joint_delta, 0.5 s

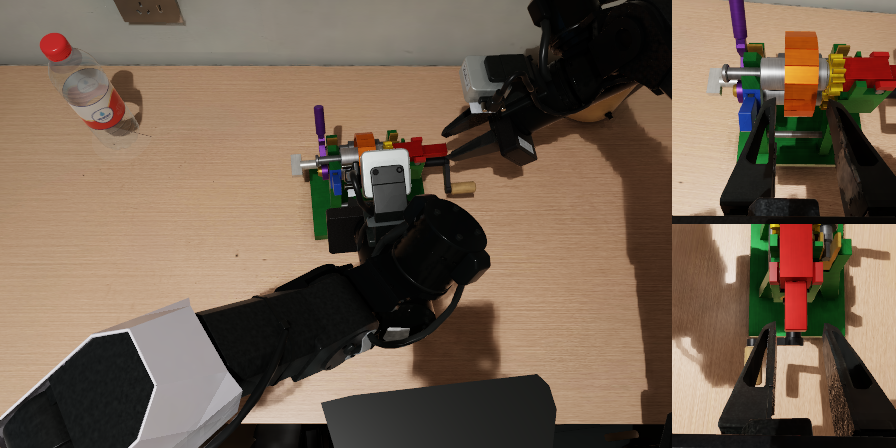R joints 14 125 -123 67 41 -70, 397 -122 152, 2 70 -71, 100 -2 0, 27. L joints -63 115 -79 -4 58 -28, 346 -12 171, 90 -2 -44, -2 -100 0, 31. Camera 100 56 683, 37 -4 -93, -12 -99 0

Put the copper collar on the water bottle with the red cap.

R516494541454496516501 L520513496479482517501
